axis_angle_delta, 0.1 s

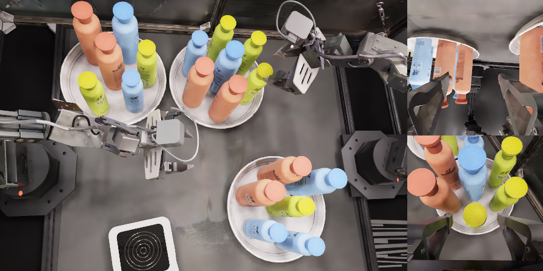R 207 -98 211, 26 50 -83, 88 -47 -1, 66. L 26 97 138, -6 -85 -52, 100 -3 -7, 65. Camera -109 192 846, 23 -18 -96, -5 -98 17

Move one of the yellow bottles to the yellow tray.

right position: 0.0 0.2 0.3; rotation: 0.69 -0.57 0.45 1.2
left position: 0.0 0.0 0.0; gripper: 6.6
